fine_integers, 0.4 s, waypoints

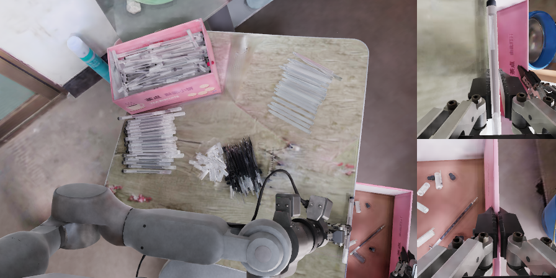R 137 -443 -83, 65 -10 -75, -15 -99 0, 6. L 176 -298 19, 13 -56 -82, -12 -83 55, 9. Camera 160 -185 863, 25 26 -93, 7 -97 -25
13706,-44322,-8285,28814,-2142,10855,552,17646,-29778,1921,25368,-1021,2093,864

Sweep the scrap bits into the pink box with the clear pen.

13721,-44323,-8264,28826,-2142,10862,0,18513,-23163,4211,26763,-1331,2400,0
